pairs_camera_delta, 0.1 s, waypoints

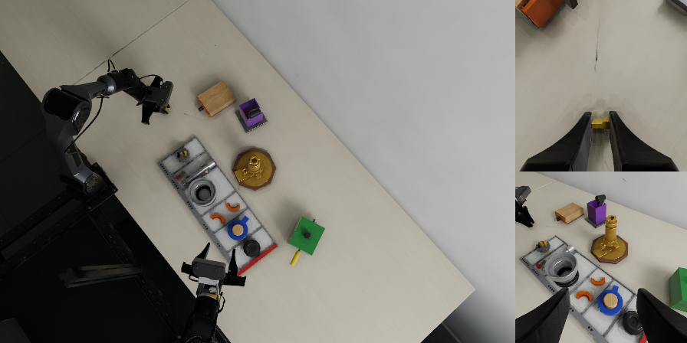R -98 212 1107, 18 -67 72, 97 22 -4, 62. L -318 -215 1437, 39 27 88, -24 95 -19, 16. Camera 1387, 0 -20 -98

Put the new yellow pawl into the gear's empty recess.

R: position x=+0 y=+0 z=+0 rotation rx=-0.1 ry=+0.0 rz=+0.1 grip=+1 | L: position x=+0 y=+1 z=-3 rotation rx=+0.0 ry=+0.0 rz=+0.2 grip=-4
